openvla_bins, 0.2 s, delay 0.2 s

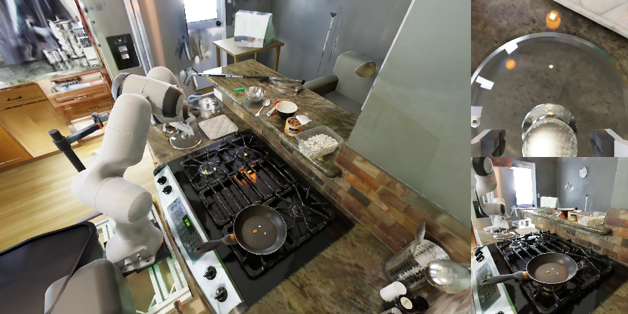R -304 -140 1304, 0 71 71, 84 38 -38, 68. Camera 872, 0 -71 -71

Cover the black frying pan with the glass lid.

128 128 129 129 129 126 0
